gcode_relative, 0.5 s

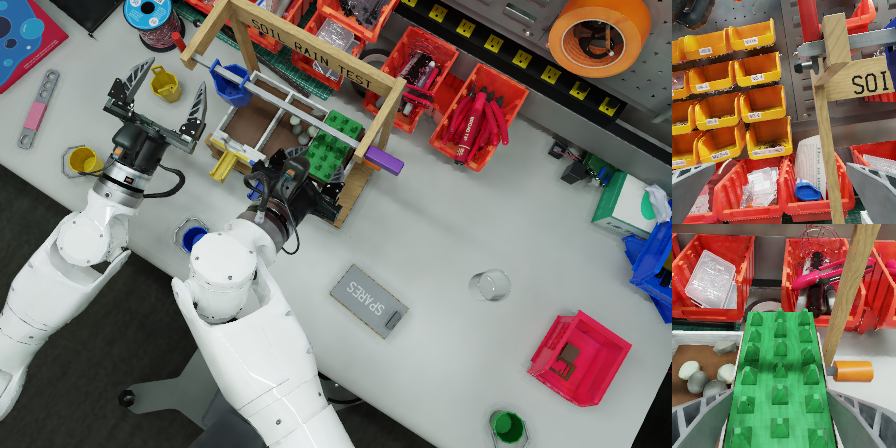R 685 30 166, 82 -2 -57, -3 -100 0, 58. L 691 290 212, 98 0 18, 2 -99 -16, 81. Camera 488 -102 921, 16 8 -98, 47 -88 0

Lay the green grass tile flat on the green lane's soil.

T1 G91 G1 X0.9 Y-0.7 Z-10.9 A0.6 B0.8 C-0.4 S45.3
